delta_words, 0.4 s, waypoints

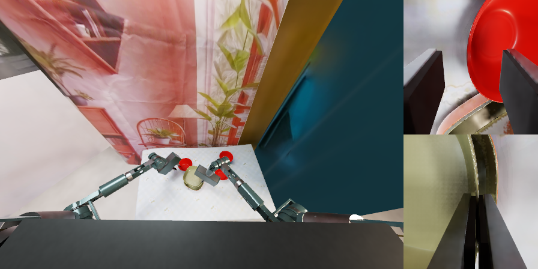R 7 866 342, -21 97 12, 86 24 -45, 1. L -186 862 441, 31 92 25, 71 -39 59, 31. Base. Camera 949, 0 75 66, 100 0 0

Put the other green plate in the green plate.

R left 1 down 2 near 2 tipaway 0 close 1 L right 0 tipaway 0 close 1
